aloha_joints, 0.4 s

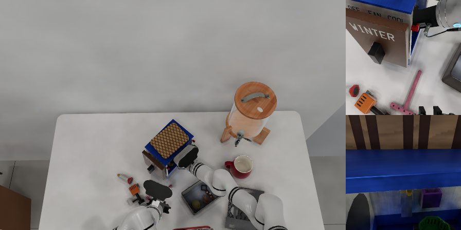R joints 48 121 -136 -33 -4 -1 55, 511 35 40, 63 50 -59, 62 -79 0, 48. L joints -26 -113 133 121 -17 -99 -41, 275 87 106, 35 -13 -93, -44 -90 -4, 17. Camera 55 46 1328, 44 -2 -90, -7 -100 -1
[-0.456, -1.967, 2.319, 2.104, -0.289, -1.731, -0.716, 0.28, 0.843, 2.113, -2.371, -0.569, -0.074, -0.025, 0.968, 0.77]

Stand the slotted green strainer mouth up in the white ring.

[-0.456, -1.967, 2.319, 2.104, -0.289, -1.731, -0.716, 0.29, 0.890, 2.176, -2.300, -0.413, -0.092, -0.113, 0.933, 0.08]
